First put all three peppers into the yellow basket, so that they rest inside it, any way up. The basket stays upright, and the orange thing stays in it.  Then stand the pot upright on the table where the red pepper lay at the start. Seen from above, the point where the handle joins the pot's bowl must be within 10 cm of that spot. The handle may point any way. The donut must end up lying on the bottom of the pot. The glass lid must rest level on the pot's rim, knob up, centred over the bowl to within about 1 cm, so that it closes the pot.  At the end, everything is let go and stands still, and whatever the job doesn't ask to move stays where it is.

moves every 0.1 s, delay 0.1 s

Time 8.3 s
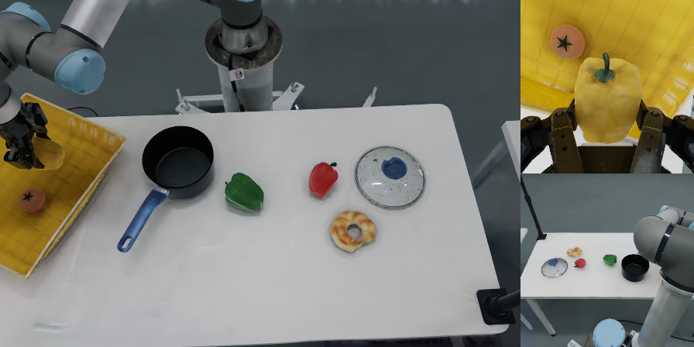C564 R372722368500600500492500400059

R502552504
R501515502
hold
hold
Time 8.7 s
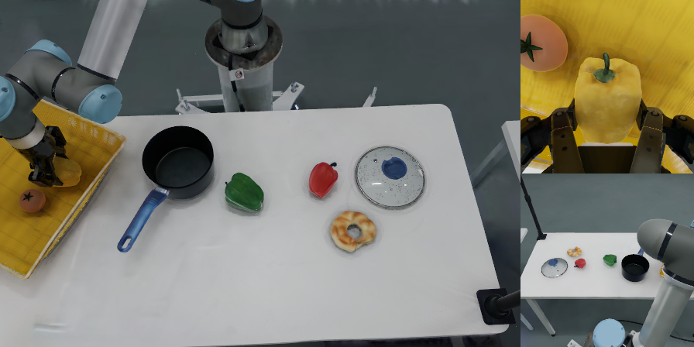C564 R373741369500600500492500400059

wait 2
R500504501
R500508501
R499509500
R499507500
R499503500500500500516
R500501500500500500516
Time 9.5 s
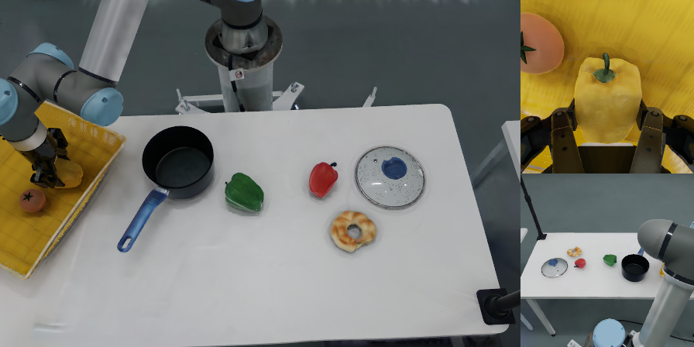C564 R373743369500600500492500400059

R500501500500500500516
R500501500500500500508
R500487500
R500473500
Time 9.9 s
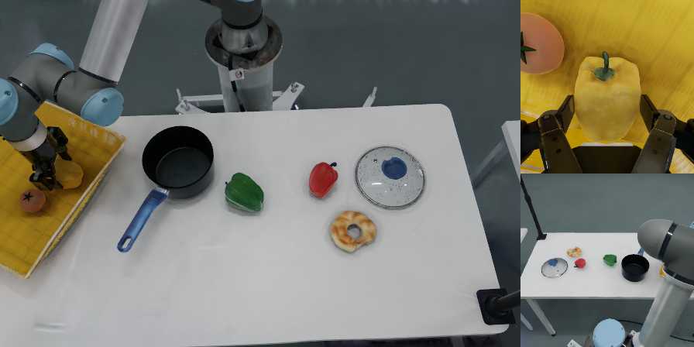C564 R373743369500600500492500400075

R508452496500501500500
R516442491500503500500
R529440485500506500500
R536444481499508500500
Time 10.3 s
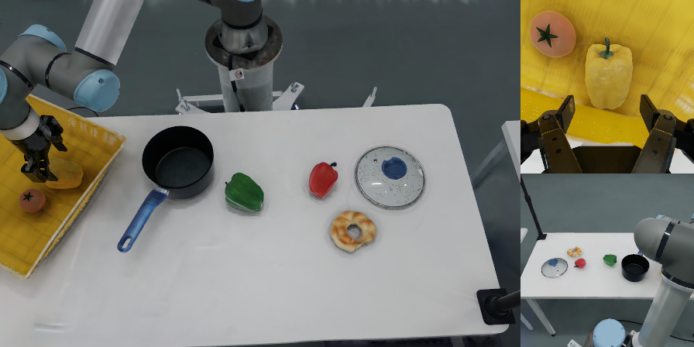C564 R377727367500600501490501401075

R542448479499509500513
R542448479499509500513
R527467487500505500512
R511485494
